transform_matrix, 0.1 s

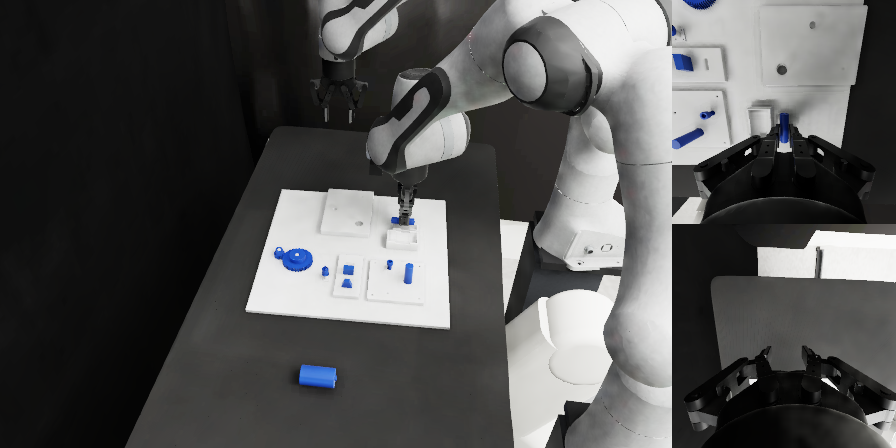R 529 -491 133, 0 0 -100, -100 -4 0, 48. L 349 -234 51, 0 -1 -100, 3 -100 1, 14. Camera 345 798 880, 11 -76 -64, -99 -15 0
right matrix: 0.037 -0.999 -0.002 0.529 -0.999 -0.037 0.003 -0.491 -0.003 0.002 -1.000 0.133; gripper: 0.048
left matrix: 0.999 0.034 0.003 0.349 0.034 -0.999 -0.009 -0.234 0.003 0.009 -1.000 0.051; gripper: 0.014

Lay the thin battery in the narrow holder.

right matrix: 0.036 -0.999 -0.002 0.529 -0.999 -0.036 0.002 -0.491 -0.002 0.002 -1.000 0.132
left matrix: 0.999 0.032 0.000 0.344 0.032 -0.999 -0.006 -0.233 0.000 0.006 -1.000 0.050; gripper: 0.000
